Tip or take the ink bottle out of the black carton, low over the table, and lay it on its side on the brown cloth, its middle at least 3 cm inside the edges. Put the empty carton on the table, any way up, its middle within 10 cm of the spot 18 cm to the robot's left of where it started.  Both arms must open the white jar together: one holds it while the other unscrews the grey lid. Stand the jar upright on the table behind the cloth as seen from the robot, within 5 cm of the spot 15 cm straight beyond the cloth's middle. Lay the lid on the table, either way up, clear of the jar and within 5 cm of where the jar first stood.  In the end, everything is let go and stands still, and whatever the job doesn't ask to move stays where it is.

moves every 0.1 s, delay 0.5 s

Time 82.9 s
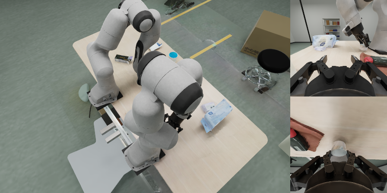C559 R532764345455582464563501422054e517610326 L546762410558514420419500441085e490636449

R511500555500533500490
R510501553500533500490
R510502553500532500490
R511502553500532500490
R510501546500527500490
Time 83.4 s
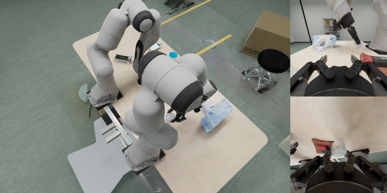C559 R539756368444582489519500402054e518610328 L546762410558514420419500441085e490636449

R507502538500523500490
R505502525500516500490
R504501518500510499490
R502500508500505500490
R501500503
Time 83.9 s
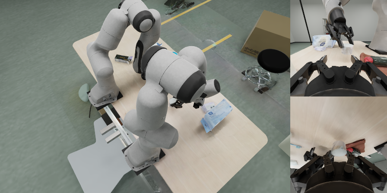C559 R546756396447582523460500408054e521612336 L546762410558514420419500441085e490636449

hold
hold
hold
hold
L505501492500500500491
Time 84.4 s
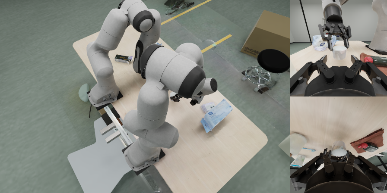C559 R548757406453582534441500419054e521612339 L546762410558514420419500441085e490636449

L511502484500500500491
L514504480500500500493
L513505483
L507504493
L503502499
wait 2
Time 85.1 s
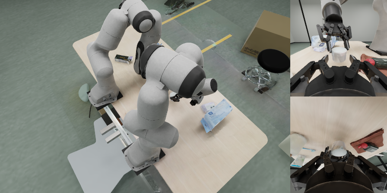C559 R548757406453582534441500419054e521612339 L548762406558514420419500442076e491636448

L500501500500499500460
L500500500500499500460
L500500500500500500460
L500500499500500500460
L500500500500500500460
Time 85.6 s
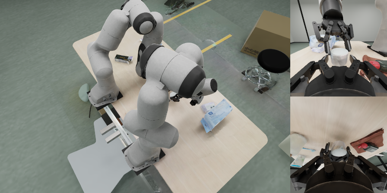C559 R548757406453582534441500419054e521612339 L550763403558514420419500442076e492637447

L500499500500500500460
L500499500500500500460
R500500500500494500490 L500499500
R500500500500488500490 L500499500
R500500499499479500490 L501499500
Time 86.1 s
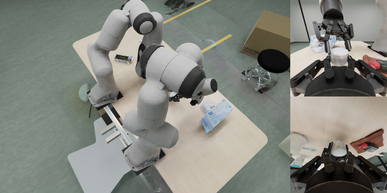C559 R548757406453582534441500419054e521612339 L550763403558514420419500441053e493637447

R500500498499473500490
R500500498499469500490
R500500498499468501490
R500499498499468501490
R500499497499468500490
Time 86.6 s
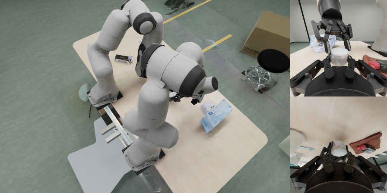C559 R548757406450582528452501412054e522613341 L550763403558514420419500441053e492637447

R500500497499468500490
R500500496499468500490
R500500497499468500490
R501499496499468500490
R501499496498469500490
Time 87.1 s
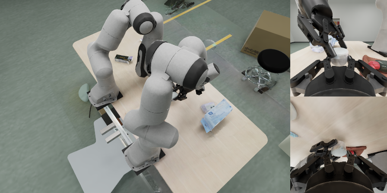C559 R547757405442582497507501400054e525617350 L550763402558514420419500441053e492636446

R501499496498469500490
R501498496499473499490
R501496496499477499490
R501496496499484500490
R501497496499489500490
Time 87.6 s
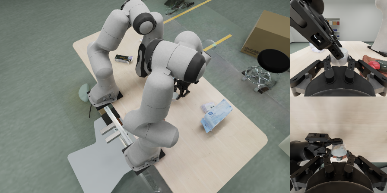C559 R548756404455582465562501422054e525620357 L550763402558514420419500441053e492636446

R501499496499495500490
R501499497
R501499497
R501499497
R501500497
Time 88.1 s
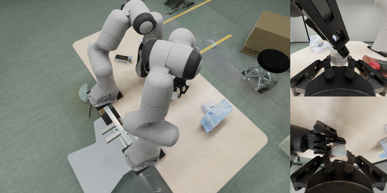C559 R548755404474582449589501455054e523621359 L550763402558514420419500441053e492636446

R501500497
R500500497
R500500497
R500489495
R500478493
R494484469499506500490
R489501450501511499490 L498501498
R486517436502513500490 L497505496502501501490
R485516439502512499490 L499509498503501502490
R486511442501513499490 L500514499505500503490
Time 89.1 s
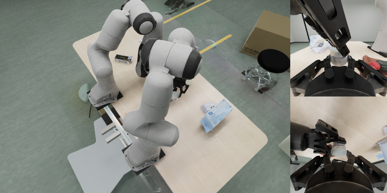C559 R548752402474581447590500456054e522619356 L551763403559514420420500441053e492636446

R486513441501513499490 L501517498505500504490
R487515441502512499490 L501518498505500504490
R488515442501512499490 L501516498504501503490
R488519453501509499490 L501512499503500502490
R489524465501506499490 L500510498
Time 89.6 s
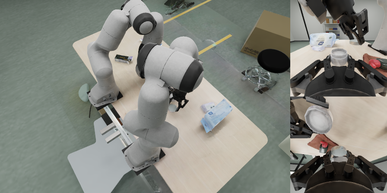C559 R542755376464581453579500439054e519613341 L550765403558517420419500441053e493637446

R491528481 L500508498
R492529489 L500508498
R495525496 L500505499
R495520497 L500502499
R498510500
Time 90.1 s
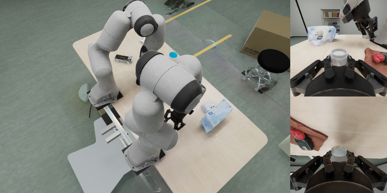C559 R533764346455581463564500423054e518611329 L551773403557526422419499441053e495638444

R500503502
R501499503 L499501498
R501499502 L499501498
hold
hold
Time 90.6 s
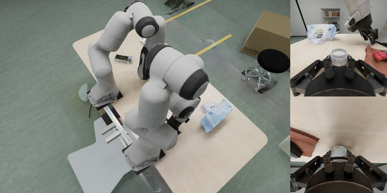C559 R530775342455581462564500423054e524613339 L551774403557526422419500441053e496640445

R501500502
R501500502
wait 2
R501500501501500499522 L500500500500500500522
R501500501500500499522 L500500500500500500522
R500499500500500500522 L500499500500500500522
R500499500500500500515 L500499500500500500515
R505492503500500500506 L498491502500500500506
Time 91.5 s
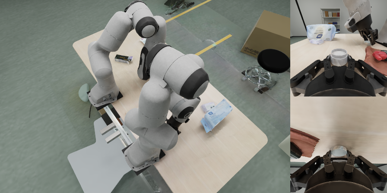C559 R530775342455581463564500423054e524613340 L551775403557526422419500441053e496640445

R509485506 L497482505
R516471512 L491468513
R520463515 L485461520
R520463515 L481466524
R518468512 L480474524
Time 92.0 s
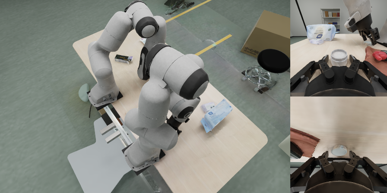C559 R530775342456582463564500423076e523613338 L551774403557526422419500441075e495639445

R512480507 L485486517
R509485505 L490489512
R504494501 L496494504
R502498499 L498497501
hold
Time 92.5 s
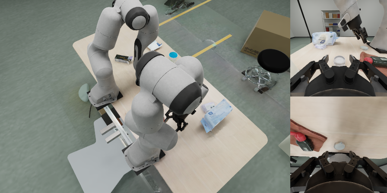C559 R538759349455582464564501423076e516610325 L545759411557526422420500441075e483627444

hold
hold
hold
hold
hold
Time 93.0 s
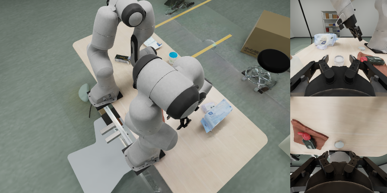C559 R541754351455582463564501423076e514609322 L542756415557526422419500441075e478624444

hold
hold
hold
hold
hold
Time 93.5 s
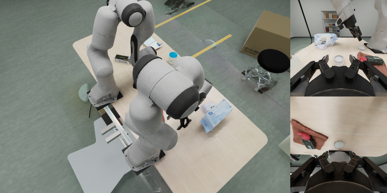C559 R541754351455582463564500423076e514609322 L542756415557526422419500441075e478624444

hold
hold
hold
hold
hold
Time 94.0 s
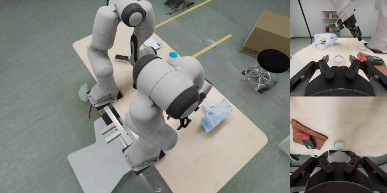C559 R541754351456582463564500423076e514609322 L542756415557526422419500441075e478624444

hold
hold
hold
hold
hold
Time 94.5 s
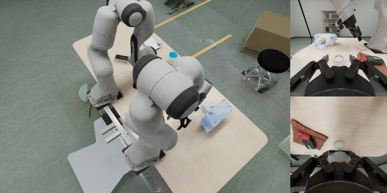C559 R541754351456582463564500423076e514609322 L542756415557526422419500441075e478624444

done
